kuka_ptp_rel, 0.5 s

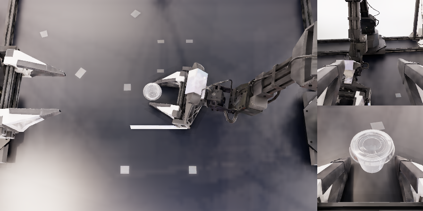R joints -11 34 44 1 -59 -1, 92 8 11, 18 93 -33, 98 -19 0, 51. L joints -2 -55 70 0 -15 0, -3 171 307, -2 -100 0, -100 2 -1, 60. Camera -171 -6 814, 28 1 -96, 1 -100 -1

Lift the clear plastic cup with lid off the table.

R: PTP_REL {A1 -0.03, A2 0.11, A3 -0.08, A4 -0.17, A5 -0.21, A6 0.08}
R: GRIP(24.7)
